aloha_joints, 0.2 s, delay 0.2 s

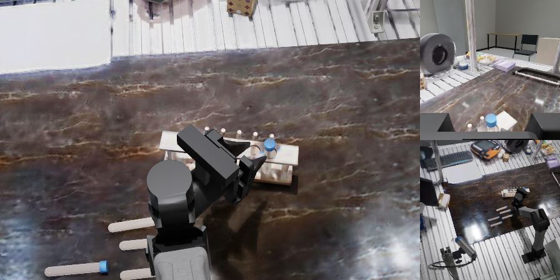R joints 4 118 63 51 55 3, 514 -98 116, 63 -77 -4, -77 -63 -1, 33. Camera 149 6 805, 50 -5 -86, -9 -100 0
[0.078, 2.058, 1.107, 0.885, 0.962, 0.059, 0.44]

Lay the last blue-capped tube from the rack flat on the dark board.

[0.032, 2.103, 1.143, 0.895, 0.908, 0.056, 0.45]
